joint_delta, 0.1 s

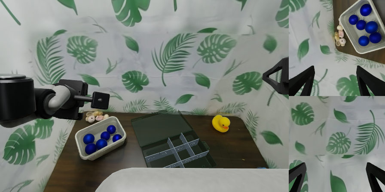R joints 50 71 126 -141 10 -68 -73, 319 -259 516, 79 -2 -61, 2 100 0, 89. L joints -117 83 -125 -128 8 26 -24, 371 262 364, 54 0 -84, -84 8 -54, 60. Torso joints 720. Base. Camera 62 60 708, 71 0 -71, 1 -100 0

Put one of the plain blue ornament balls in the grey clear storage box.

L523453493538451455492501 B500500500
